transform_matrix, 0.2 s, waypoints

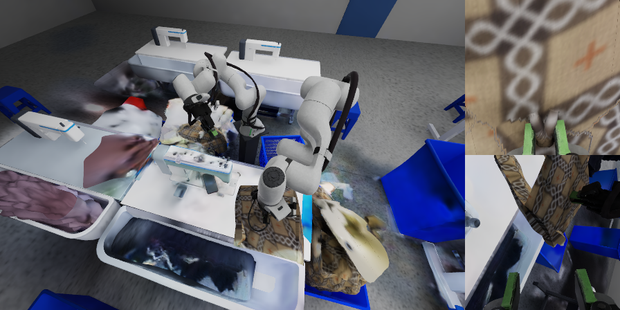R 397 38 431, -21 82 -53, -12 52 84, 50. L 317 465 272, -6 6 -100, 55 83 2, 19. Camera 562 629 1078, -25 -54 -80, -91 42 0
right matrix: -0.970 -0.123 -0.212 0.397 -0.244 0.521 0.818 0.038 0.010 0.845 -0.535 0.431; gripper: 0.050
left matrix: -0.831 0.553 -0.058 0.317 0.550 0.833 0.061 0.465 0.082 0.018 -0.996 0.272; gripper: 0.019

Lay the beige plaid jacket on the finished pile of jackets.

right matrix: -0.969 -0.123 -0.213 0.397 -0.246 0.519 0.818 0.038 0.010 0.846 -0.534 0.431
left matrix: -0.843 0.538 -0.019 0.274 0.538 0.843 0.005 0.499 0.019 -0.006 -1.000 0.322; gripper: 0.000
